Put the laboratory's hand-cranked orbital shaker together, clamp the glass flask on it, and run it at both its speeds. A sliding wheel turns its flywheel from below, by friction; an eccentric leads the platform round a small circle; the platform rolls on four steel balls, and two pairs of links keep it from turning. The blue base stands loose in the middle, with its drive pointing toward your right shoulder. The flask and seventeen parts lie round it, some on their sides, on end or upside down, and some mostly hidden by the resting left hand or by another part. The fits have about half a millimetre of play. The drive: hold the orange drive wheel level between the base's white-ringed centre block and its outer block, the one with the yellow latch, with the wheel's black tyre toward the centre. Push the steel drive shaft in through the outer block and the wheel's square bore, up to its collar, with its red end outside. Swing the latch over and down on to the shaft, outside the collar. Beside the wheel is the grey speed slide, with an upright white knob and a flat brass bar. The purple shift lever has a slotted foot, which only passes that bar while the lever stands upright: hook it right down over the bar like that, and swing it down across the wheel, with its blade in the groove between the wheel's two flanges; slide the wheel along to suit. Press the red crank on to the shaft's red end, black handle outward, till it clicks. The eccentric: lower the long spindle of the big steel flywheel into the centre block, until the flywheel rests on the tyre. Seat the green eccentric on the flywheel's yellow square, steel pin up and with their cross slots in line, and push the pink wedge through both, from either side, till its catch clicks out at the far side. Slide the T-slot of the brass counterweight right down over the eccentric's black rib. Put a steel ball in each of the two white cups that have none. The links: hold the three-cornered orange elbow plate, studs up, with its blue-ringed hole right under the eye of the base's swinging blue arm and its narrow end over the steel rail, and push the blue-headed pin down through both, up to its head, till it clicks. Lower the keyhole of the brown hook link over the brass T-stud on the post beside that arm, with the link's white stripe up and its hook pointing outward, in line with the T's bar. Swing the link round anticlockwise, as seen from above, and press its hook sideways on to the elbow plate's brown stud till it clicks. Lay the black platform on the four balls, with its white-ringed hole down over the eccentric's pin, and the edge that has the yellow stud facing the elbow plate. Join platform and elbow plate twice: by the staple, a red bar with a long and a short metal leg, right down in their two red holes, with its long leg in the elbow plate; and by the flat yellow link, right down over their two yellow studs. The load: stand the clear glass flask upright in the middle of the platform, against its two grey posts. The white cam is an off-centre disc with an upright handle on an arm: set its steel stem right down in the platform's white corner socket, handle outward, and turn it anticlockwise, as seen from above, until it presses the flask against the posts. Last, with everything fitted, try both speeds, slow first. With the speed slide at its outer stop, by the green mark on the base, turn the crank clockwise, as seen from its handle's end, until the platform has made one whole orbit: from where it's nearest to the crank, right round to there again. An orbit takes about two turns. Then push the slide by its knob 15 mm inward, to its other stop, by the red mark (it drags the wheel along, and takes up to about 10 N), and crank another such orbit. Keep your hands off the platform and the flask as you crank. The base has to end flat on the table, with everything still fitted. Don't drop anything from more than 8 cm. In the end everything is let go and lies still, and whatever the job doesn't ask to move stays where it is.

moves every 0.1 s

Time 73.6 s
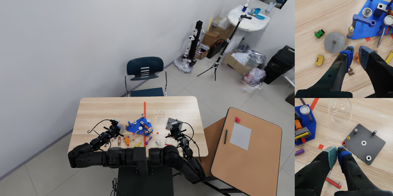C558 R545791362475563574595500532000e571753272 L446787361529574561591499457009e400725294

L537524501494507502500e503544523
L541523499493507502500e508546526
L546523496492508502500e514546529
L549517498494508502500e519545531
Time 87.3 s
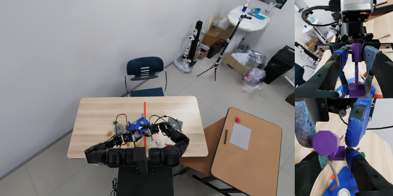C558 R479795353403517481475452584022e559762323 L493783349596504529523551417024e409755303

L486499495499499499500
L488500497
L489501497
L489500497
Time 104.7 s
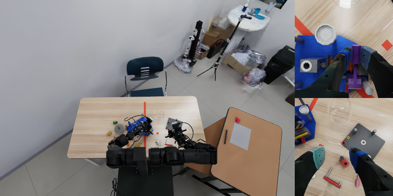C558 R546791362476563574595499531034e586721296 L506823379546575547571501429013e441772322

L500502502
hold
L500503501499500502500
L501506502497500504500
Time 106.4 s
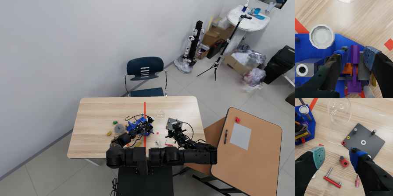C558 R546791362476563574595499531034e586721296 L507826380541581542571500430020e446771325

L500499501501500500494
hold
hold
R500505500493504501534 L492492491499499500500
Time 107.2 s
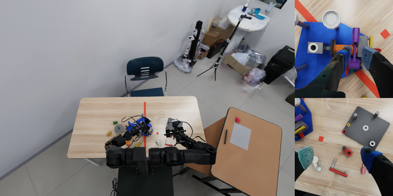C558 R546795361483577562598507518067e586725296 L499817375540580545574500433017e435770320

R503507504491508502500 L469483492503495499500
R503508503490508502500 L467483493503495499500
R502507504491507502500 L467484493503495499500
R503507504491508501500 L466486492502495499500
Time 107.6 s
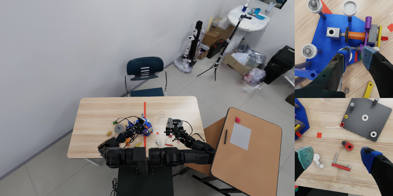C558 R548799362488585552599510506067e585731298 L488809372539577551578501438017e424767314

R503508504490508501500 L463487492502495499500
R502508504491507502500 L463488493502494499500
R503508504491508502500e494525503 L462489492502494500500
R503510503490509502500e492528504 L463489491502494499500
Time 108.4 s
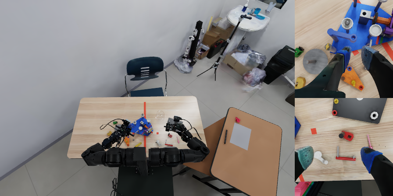C558 R549806363493596528598513482067e581746304 L462798368535571562587501450017e406752299

R503512503490508501500e487524508 L462491492501495500500
R502514502489509502500 L462490492502494500500
R502514500489508502500 L462492492502494500500
R503513503491508501500 L463492491502494500500
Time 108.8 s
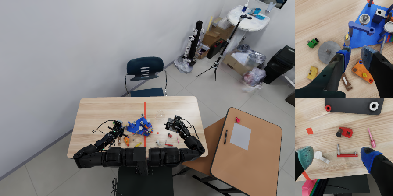C558 R550811364493599515595512470067e576752308 L449794366531566568591500458017e401737294

R503514501489508501500 L462491490502492500500
R502514501489508502500e487512512 L464491490502492500500
R502516501488509502500e485513515 L478497492500496501500
R501520500486511502500 L490502495
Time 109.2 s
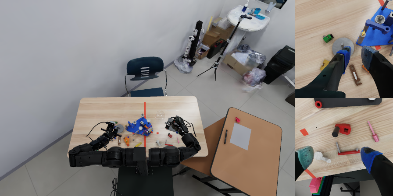C558 R551817364491600500590508457067e571756313 L438790364526563573594501465017e399723294

R502522500485512502500 L499502497
R501522498485511502500 L500501498
R501514498490507501500
R500511498494503500500 L500501498
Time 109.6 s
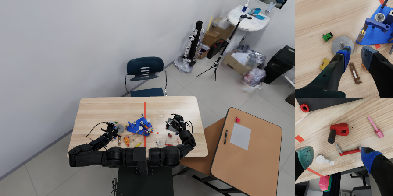C558 R551823363488598485584502445067e566759320 L438790364526564572594501465017e399722294

R499511498496502500500
R498513497497502500500
R499510498498501500500
R499509498498501500500
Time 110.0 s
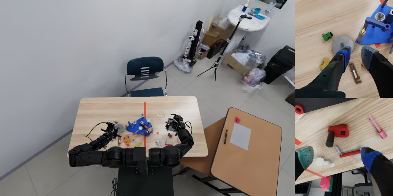C558 R551827362487597481582500443067e563760321 L438790364526564572594501465017e399722294

R499509498
R498509499498501500500
R498509498
R499506499
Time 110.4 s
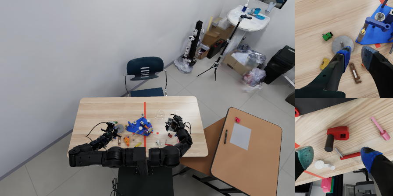C558 R550830362486597479581499442067e562761322 L438790364526564572594501465017e399722294

R500502499
hold
hold
hold
R499510498499498500489
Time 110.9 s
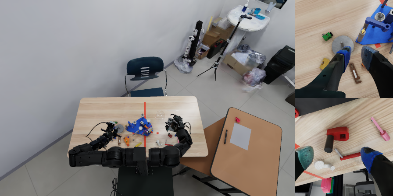C558 R550830362486597479581499442065e561761323 L438790364526564572594501465017e399722294

R498516497499498499489
R497518496499498498493
R499514496
R500509497
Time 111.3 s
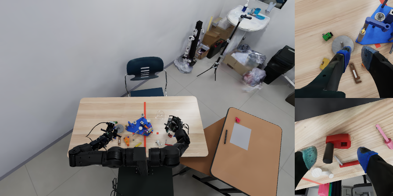C558 R549836361488597479583498444057e558762324 L438790364526564572594501465017e399722294

R500508497
R498508497
R497509497
R498509497
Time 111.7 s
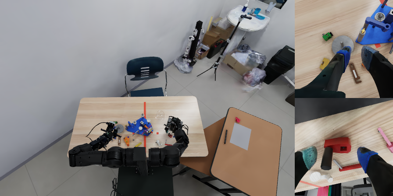C558 R549838361489597479583497444057e557763324 L438790364526564572594501465017e399722294

R499507496
R499506497
R499506497
R498504497499500501460
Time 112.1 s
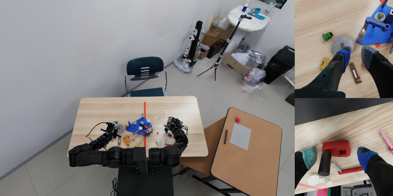C558 R549840360489597479583497444050e555764324 L438790364526564572594501465017e399722294

R499502498499500501460
R500502499499500500460
R499502499500500500461
R499501499500500500461
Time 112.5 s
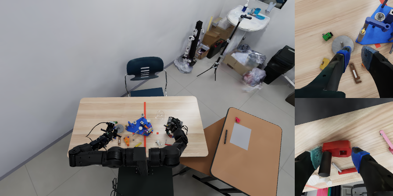C558 R549840360489597478583497444040e555764325 L438790364526564572594501465017e399722294

R500501499500500500461
R500501498
R500501499
R500501499
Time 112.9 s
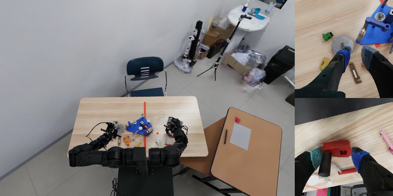C558 R549840360489597478583497444040e556764324 L438790364526564572594501465017e399722294

R500501499
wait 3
R501491494
R502481489499499500490
R500480493506494501490
R496484501514491502490
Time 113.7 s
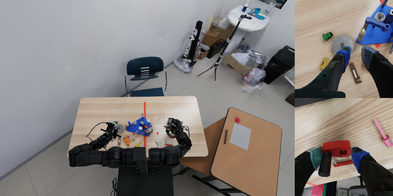C558 R549836357490598483586500449040e562763318 L438790364526564572594501465017e399722294

R491487502517489503490
R491486502517489503490
R490487502517489503490
R489488502517489503490
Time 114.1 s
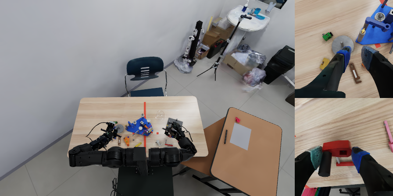C558 R545832358488599505592513463040e568763307 L438790364526564572594501465017e399722294

R489490500517489503490e505502472
R489490498517490502490e503502472
R489493496516490502490
R488493496515489502490
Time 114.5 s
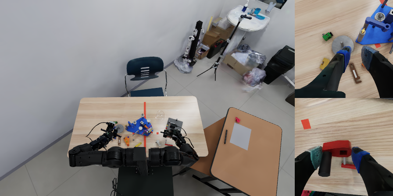C558 R540830357481595525595524481040e569763297 L438790364526564572594501465017e399722294

R491494496516490501490
R490495496516489501490
R488497494515489502490
R489497496515490502490
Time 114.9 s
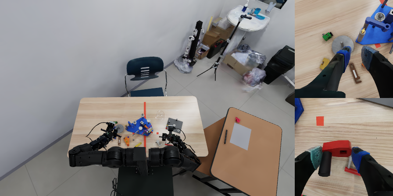C558 R536829356474586543596528501040e571761290 L438790364526564572594501465017e399722294

R489498495515490501490
R488498496516489501490
R487499496515489501490
R488502495515489501490
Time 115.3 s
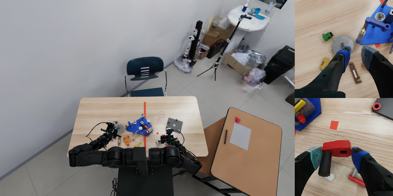C558 R531827356465573559594527521040e571760285 L438790364526564572594501465017e399722294

R488503496515490501490
R487504496514490501490e492507493
R486504497514490502490
R487505498515490502490
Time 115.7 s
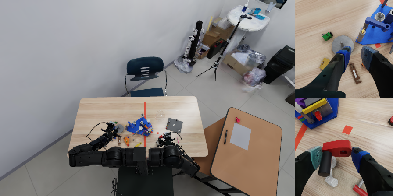C558 R526828355454558567589523540040e568763283 L438790364526564572594501465017e399722294

R488505501515490501490
R486505501515490501490
R487504505516490501490
R488506504515490501490
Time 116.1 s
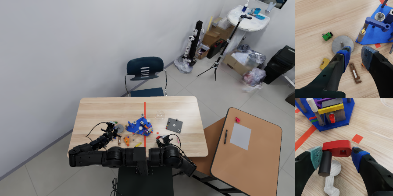C558 R520830355443541571581514556040e564767285 L438790364526564572594501465017e399722294

R488506507515490501490
R488506508515491501490
R493504507509495500490
R495503507504497499490
